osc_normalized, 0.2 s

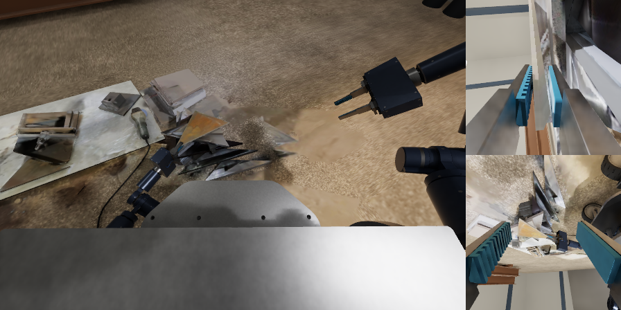R 521 -381 493, 5 64 -77, -100 9 0, 58. L 536 258 216, 88 -46 -12, -7 13 -99, 13. Base. Camera 153 -2 890, 44 -1 -90, -1 -100 1

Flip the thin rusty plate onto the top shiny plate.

[0.000, 0.000, 0.000, 0.000, 0.000, 0.000, -0.24, -0.002, 0.001, -0.012, -0.007, -0.015, -0.003, 1.00, 0.000, 0.000, 0.000]
